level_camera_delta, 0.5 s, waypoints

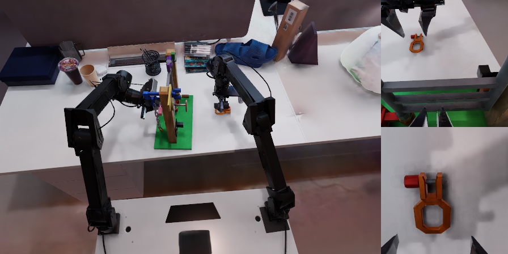R 123 811 611, 7 100 -2, -7 -2 -100, 58. L -122 726 548, 90 43 -2, -2 0 -100, 9. Camera 863, -2 85 52, 100 2 0

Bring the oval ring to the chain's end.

R500540503502500502501 L500500500500500500499
